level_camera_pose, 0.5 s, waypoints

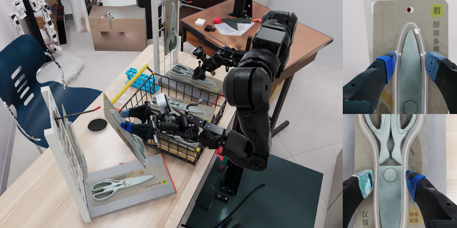R 115 888 1100, -49 80 35, 57 0 82, 38. L -132 606 561, -93 -33 -18, -19 0 98, 34. Camera 965, 0 72 69, 100 0 0
R529722525451580535557500582038 L467651390407467482481500598034

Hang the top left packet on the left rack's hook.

R528726527448577538557498582018 L464651389407466483482500598013
